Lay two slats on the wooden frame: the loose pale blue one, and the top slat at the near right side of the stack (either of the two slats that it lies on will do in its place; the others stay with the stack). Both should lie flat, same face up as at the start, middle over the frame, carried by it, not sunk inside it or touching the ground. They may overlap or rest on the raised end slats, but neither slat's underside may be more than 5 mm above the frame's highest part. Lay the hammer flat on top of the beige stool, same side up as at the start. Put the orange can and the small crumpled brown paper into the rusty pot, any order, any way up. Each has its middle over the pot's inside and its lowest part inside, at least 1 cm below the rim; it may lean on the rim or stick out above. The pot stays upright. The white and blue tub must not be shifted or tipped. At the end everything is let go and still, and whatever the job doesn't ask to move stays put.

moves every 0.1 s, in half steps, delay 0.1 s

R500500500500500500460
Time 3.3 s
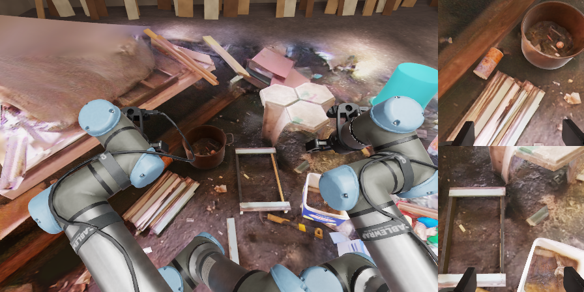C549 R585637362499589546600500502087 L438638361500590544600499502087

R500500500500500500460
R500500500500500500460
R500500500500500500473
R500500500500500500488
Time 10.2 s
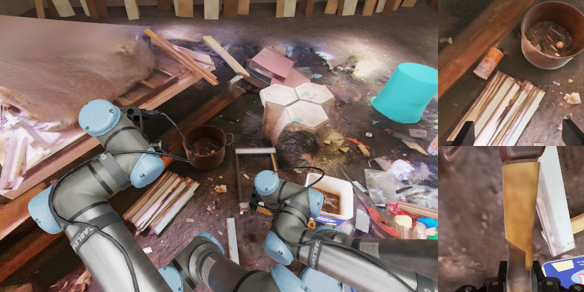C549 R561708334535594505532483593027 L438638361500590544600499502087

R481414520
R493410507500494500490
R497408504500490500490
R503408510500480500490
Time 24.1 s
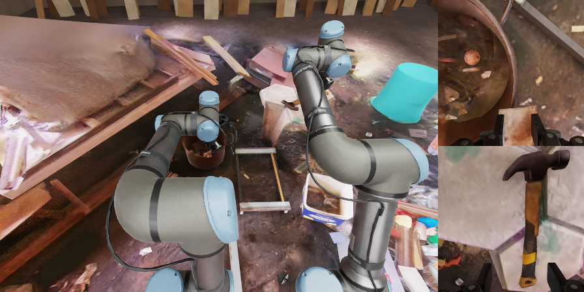C549 R616645468520594528455483588060 L485693411500600500567500425030

L426502615500462500490
L462504553500482500490
L490502513
hold
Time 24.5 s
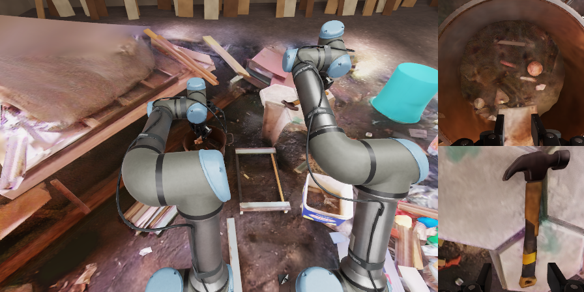C549 R616645468520594528455483588060 L473693429500600500581500441030

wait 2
L501542504
L501630508
L500710502
L501696494
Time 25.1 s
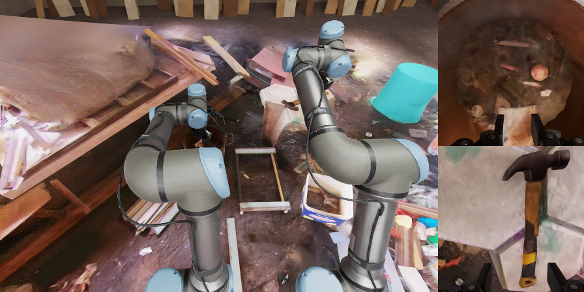C549 R616645468520594528455483588060 L473706430500600501581500441030

L501606492
L501530496
hold
hold
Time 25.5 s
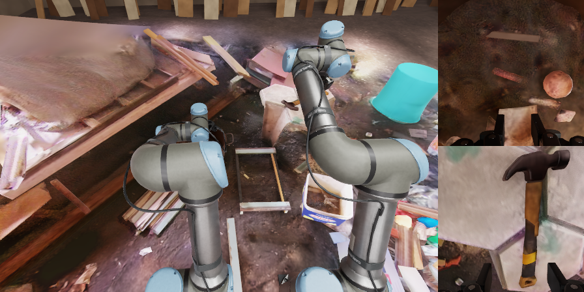C549 R616645468520594528455483588060 L473725429500600500581500441030

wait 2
L500500500500500500540
L500500500500500500540
L500500500500500500540
L500500500500500500540
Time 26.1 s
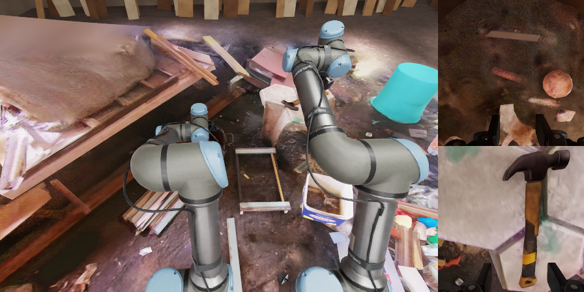C549 R616645468520594528455483588060 L473725429500600500581500441040

L500482500500500500527
L500464500500500500515
L494428501503500505500
L488406500507498509500
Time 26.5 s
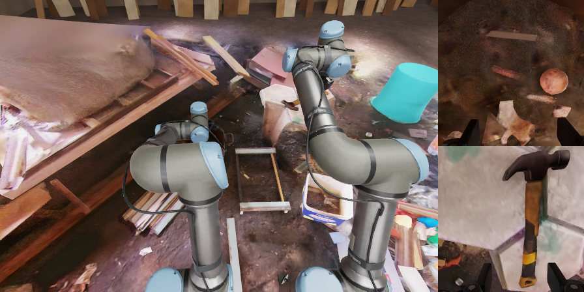C549 R616645468520594528455483588060 L473722429500600500581500441080

L470390498513496520500
L458390496517496525500
L446390495520496529500
L446392495520496529500
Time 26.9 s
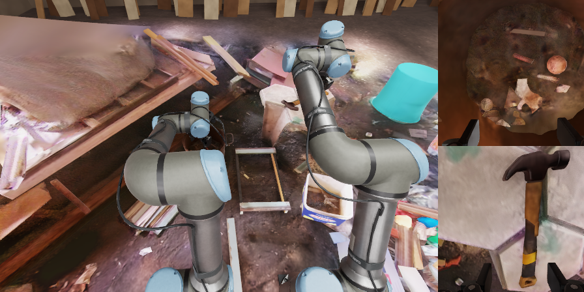C549 R616645468520594528455483588060 L468703429488599508581514443080

L452404494519494527500
L458412494517496523500
L474448496510498514500
L488476498505500505500
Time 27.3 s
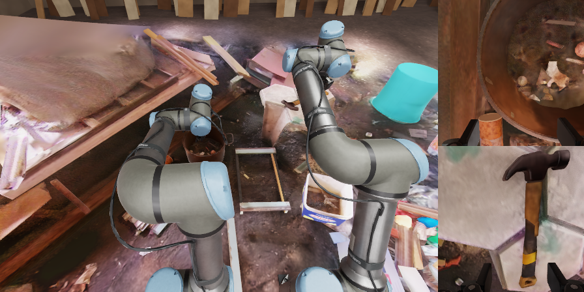C549 R616645468520594528455483588060 L459686428473595518579533448080

hold
hold
hold
hold
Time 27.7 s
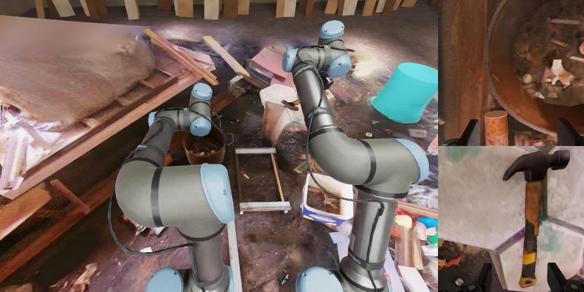C549 R616645468520594528455483588060 L459685427472594519578534448080

L454514500
L352552488
L264584466
L280578454
L383540470
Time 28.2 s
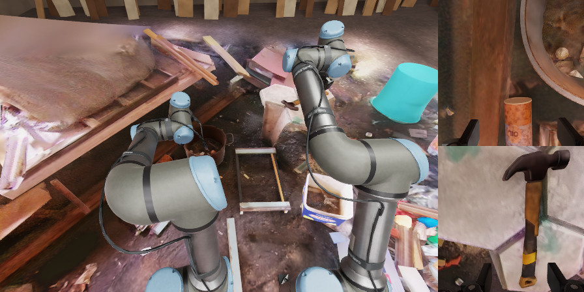C549 R616645468520594528455483588060 L432695424472594519578534448080

L469510490
L502500500
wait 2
L499520504
L497568508500498500500
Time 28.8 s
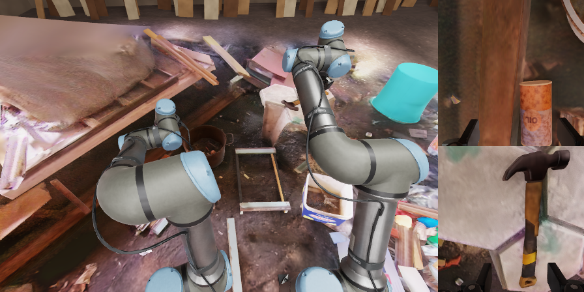C549 R616645468520594528455483588060 L422698421472594519578534448080

L497628510
L499666504498496500500
L501660496
L503616492
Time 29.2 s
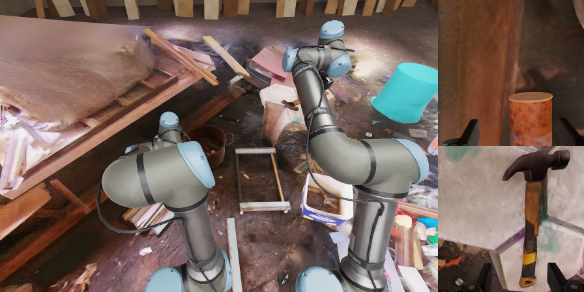C549 R616645468520594528455483588060 L422719423471594519579534449080

L501556494
L500516498
hold
hold
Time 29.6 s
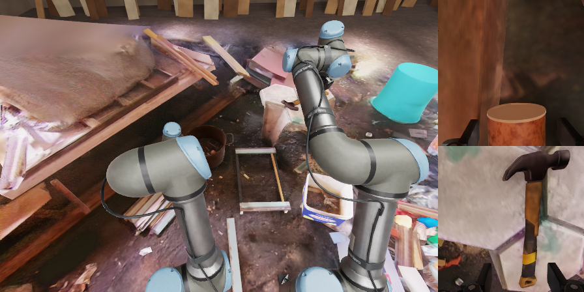C549 R616645468520594528455483588060 L422730422471594518579534450080

hold
L500502500500498500460
L500502500500498500460
L500500500500498500460
L505500493498500498460
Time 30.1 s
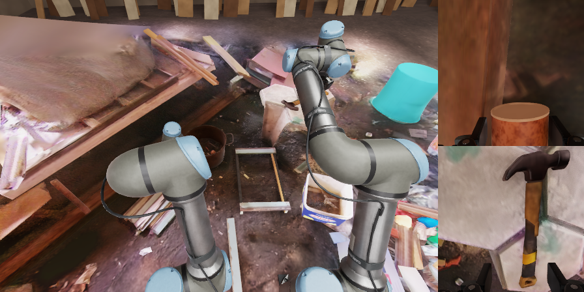C549 R616645468520594528455483588060 L421729422471594519580535450061

L505502495500500500460
L505494493500500500460
L505478497500500500460
L502460498
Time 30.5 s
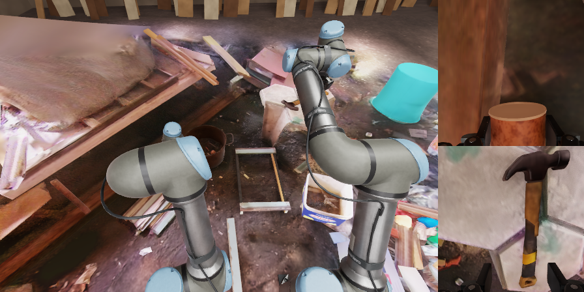C549 R616645468520594528455483588060 L422728421471594518580535450057

L508428503497506494490
L513406506493510489490
L529390510486516482490
L541390514483520477490
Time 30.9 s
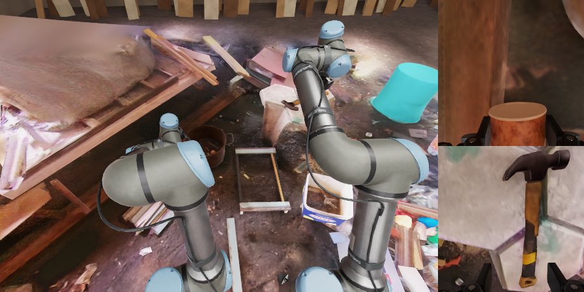C549 R616645468520594528455483588060 L424716421476596515579529446057

L550390517481522475490
L552392517481524473490
L546402514481520477490
L543410514483520477490
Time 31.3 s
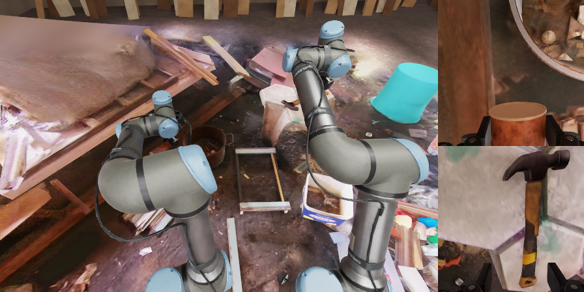C549 R616645468520594528455483588060 L432698424492600505574509433057

L525448507489512488490
L509478505497506494490
hold
hold
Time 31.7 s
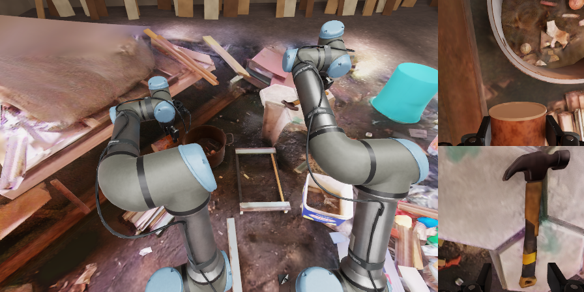C549 R616645468520594528455483588060 L437689425500600499570499428057

hold
hold
L553498527
L673498576
L795502605
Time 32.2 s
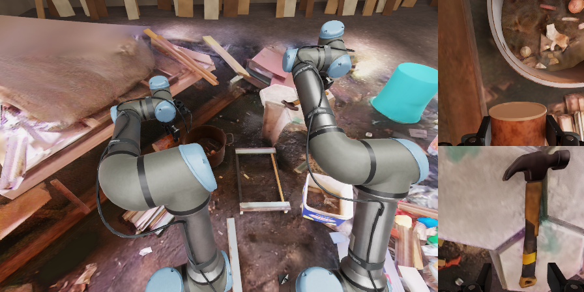C549 R616645468520594528455483588060 L442689428500600500570500428057

L726504571
L663506536
L561502510
L549502509
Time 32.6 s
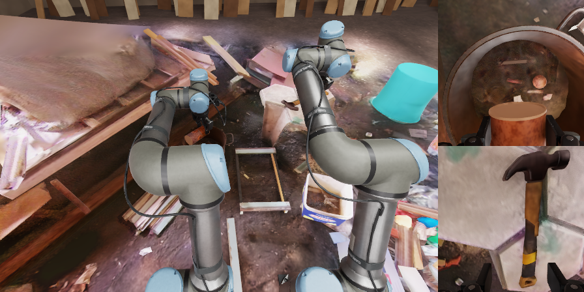C549 R616645468520594528455483588060 L479689440500600500570500428057

hold
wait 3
L499538504
L501622506
L502696502
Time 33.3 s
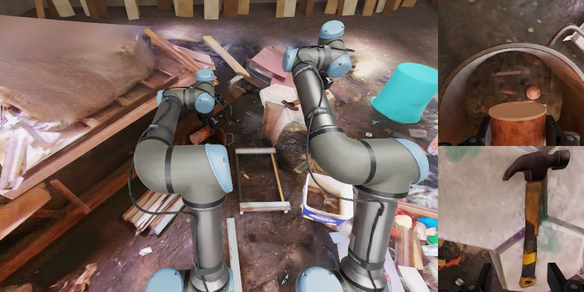C549 R616645468520594528455483588060 L482693441500600500570500428057

L501686494
L501600492
L501530496
hold
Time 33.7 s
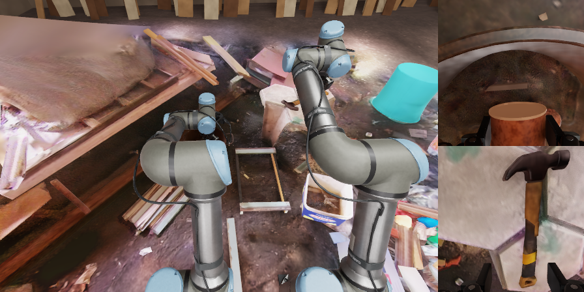C549 R616645468520594528455483588060 L482719441500600500570500428057

hold
hold
L500502500500500500518
L500502500500500500518
L500502500500500500518
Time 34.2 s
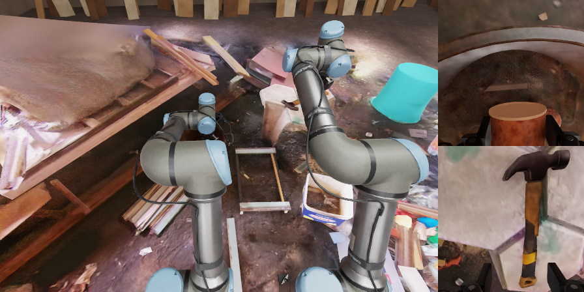C549 R616645468520594528455483588060 L482719441500600500570500428058

L500500500500500500514
L500480498
L499460496502498502500
L488430472507492509500
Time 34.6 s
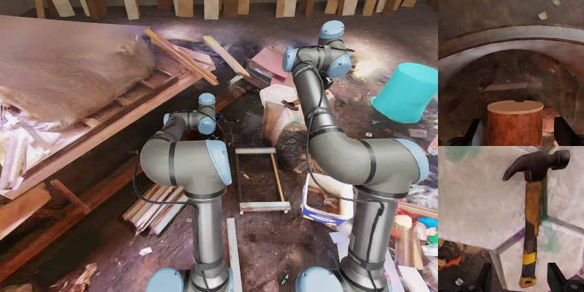C549 R616645468520594528455483588060 L482719440500600500570500428074

L476414450514486516500
L470406427517482521500
L468406425517482521500
L466404421517482521500
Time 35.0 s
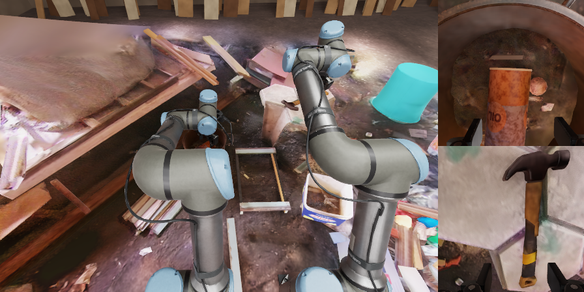C549 R616645468520594528455483588060 L478704431491599507575511435074

L466404421517482521500
L470412427516482518500
L472422438514484516500
L485452464509492509500
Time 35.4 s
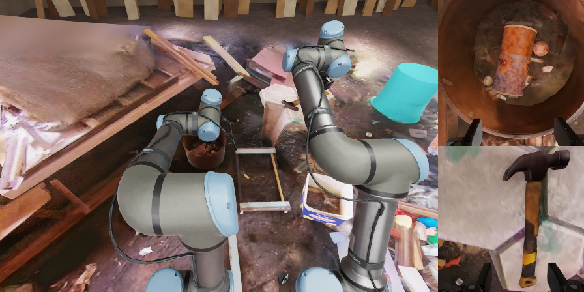C549 R616645468520594528455483588060 L472689417477596514579527445074

L494478483505496505500
hold
hold
L500496500
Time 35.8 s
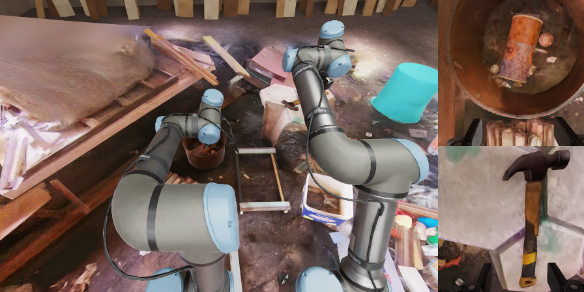C549 R616645468520594528455483588060 L471685414474595517580531448074

L500496500
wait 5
L495504493
L479518477
L456538450
L438558421
